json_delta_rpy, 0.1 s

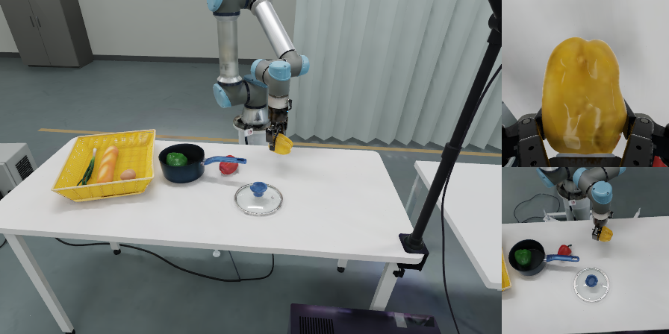R 305 317 92, 0 1 -100, 100 9 0, 67. Camera 1254 875 720, -67 -48 -56, -58 81 0

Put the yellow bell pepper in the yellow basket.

{"arm": {"position": {"x": 10.8, "y": -14.1, "z": 4.8}, "grip": 0.30}}
